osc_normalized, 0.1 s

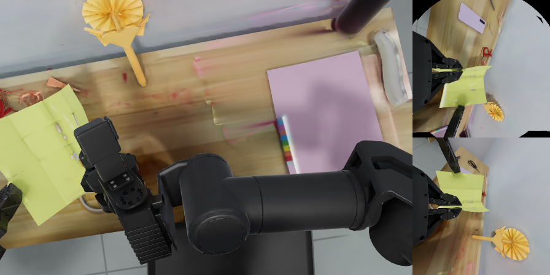R 336 238 180, 41 55 -73, 48 -81 -34, 9. L 256 393 176, 67 -3 -74, 32 -89 32, 9. Camera 301 5 852, 8 6 -100, 0 -100 -6

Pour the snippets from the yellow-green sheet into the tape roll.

[-0.012, -0.004, -0.005, 0.000, 0.000, 0.000, 1.00, 0.015, 0.008, 0.002, 0.000, 0.000, 0.000, 1.00]
